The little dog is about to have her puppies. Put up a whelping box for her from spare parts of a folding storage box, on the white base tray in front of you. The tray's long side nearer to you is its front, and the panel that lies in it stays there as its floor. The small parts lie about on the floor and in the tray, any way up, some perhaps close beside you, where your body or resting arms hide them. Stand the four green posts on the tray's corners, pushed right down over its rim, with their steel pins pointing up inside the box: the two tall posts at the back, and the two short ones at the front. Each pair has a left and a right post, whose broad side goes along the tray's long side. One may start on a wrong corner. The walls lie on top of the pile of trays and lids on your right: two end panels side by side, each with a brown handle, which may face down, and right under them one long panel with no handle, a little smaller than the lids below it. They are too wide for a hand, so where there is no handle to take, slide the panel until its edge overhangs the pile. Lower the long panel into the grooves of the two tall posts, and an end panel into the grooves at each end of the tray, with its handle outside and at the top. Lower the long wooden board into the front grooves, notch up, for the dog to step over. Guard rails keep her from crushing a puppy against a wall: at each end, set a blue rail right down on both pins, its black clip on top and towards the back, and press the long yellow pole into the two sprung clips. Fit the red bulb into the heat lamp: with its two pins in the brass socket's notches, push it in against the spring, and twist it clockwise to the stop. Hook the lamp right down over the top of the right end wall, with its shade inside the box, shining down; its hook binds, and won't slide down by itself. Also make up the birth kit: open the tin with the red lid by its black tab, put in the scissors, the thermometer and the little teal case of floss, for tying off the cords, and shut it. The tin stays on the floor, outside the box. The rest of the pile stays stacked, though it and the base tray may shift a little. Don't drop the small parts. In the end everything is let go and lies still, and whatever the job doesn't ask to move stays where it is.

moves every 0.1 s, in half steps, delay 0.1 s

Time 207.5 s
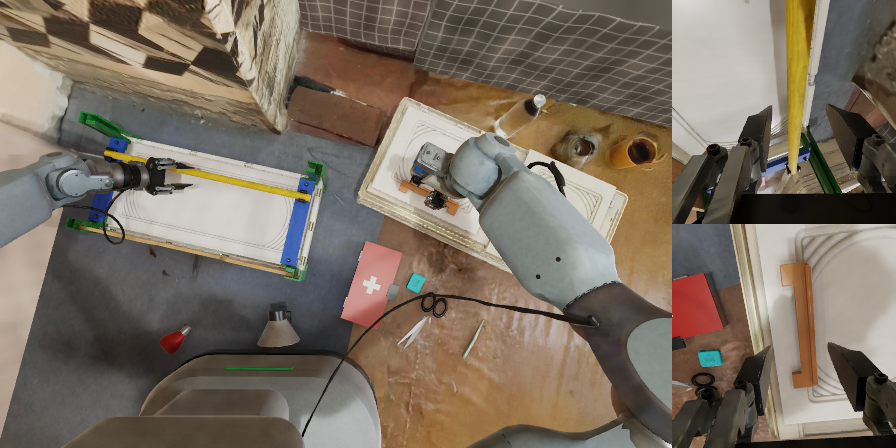C584 R555723293498600502546499589047e582594222 L402749308554582519520465592044e344615242

R517494508495492496500e485478524
R514496507e486478519
R512498504
R508500502
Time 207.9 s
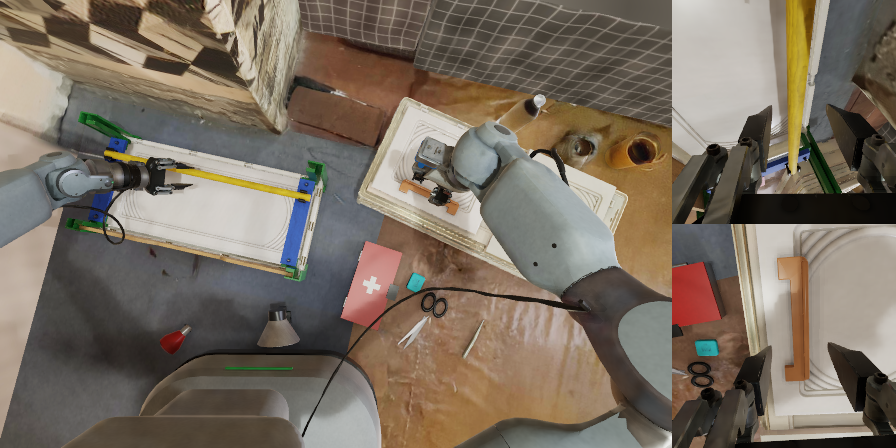C584 R557722294500600499542501591047e580592226 L402749308554582519520465592044e344615242

R504500502
hold
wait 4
R501530502
R502554503
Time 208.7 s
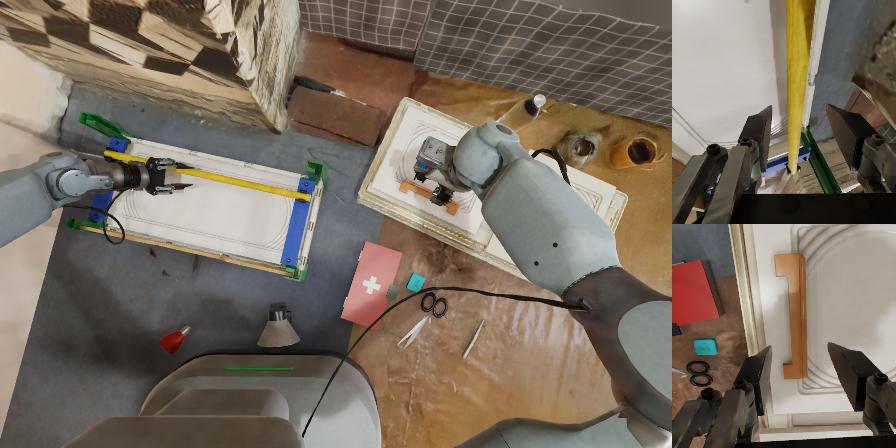C584 R558722295500600500542500591047e580592227 L402749308554582519520465592044e344615242

R503550498
R503540501
R499536506
R498534501499502503500
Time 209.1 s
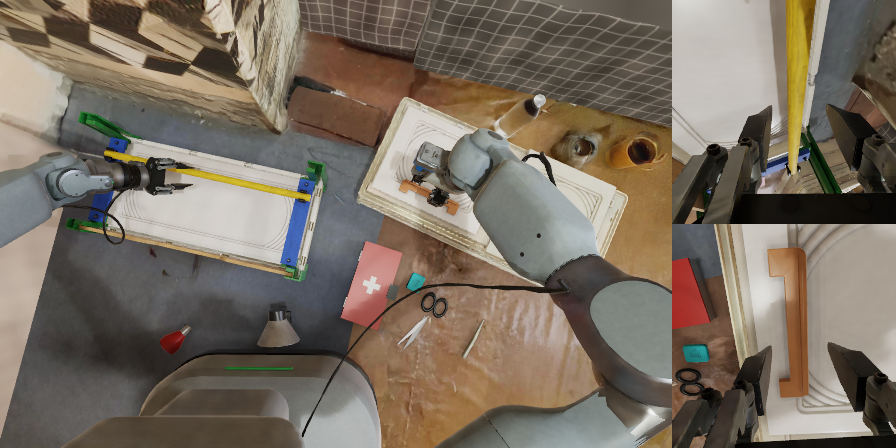C584 R558732295500600500542500591047e577596230 L402749308554582519520465592044e344615242

R501526502
R503522501e488504515
R498518501e488500515
R503514498
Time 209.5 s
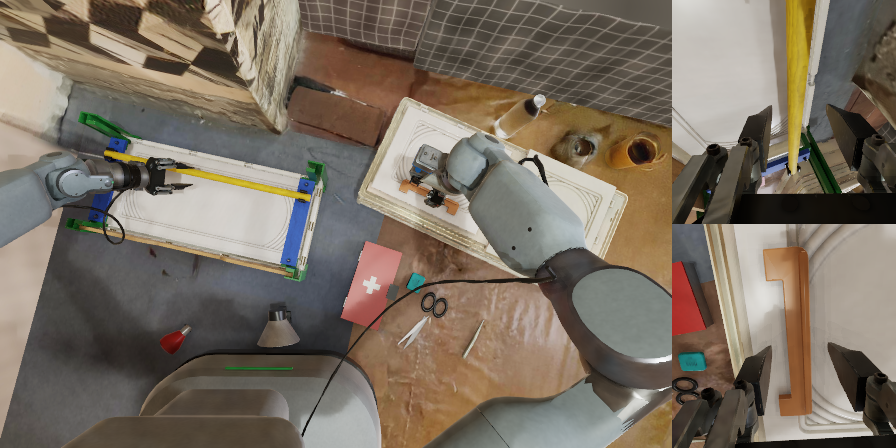C584 R558737295499600500543501590047e576599233 L402749308554582519520465592044e344615242

R503514498
R501514497
R501512497
R500512500
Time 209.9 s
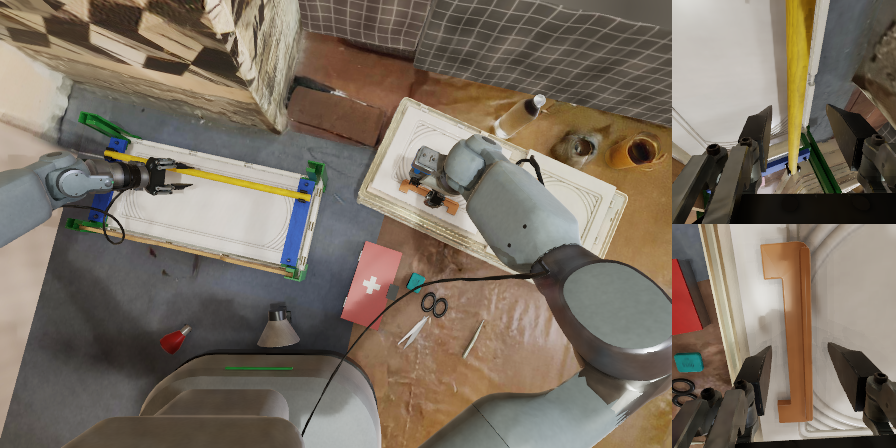C584 R558740295499600500543501590047e575600234 L402749308554582519520465592044e344615242

R499508498500500500460
R497504499500500500460
R497500499500500500465e494494506
R497500499500500500481e494494506
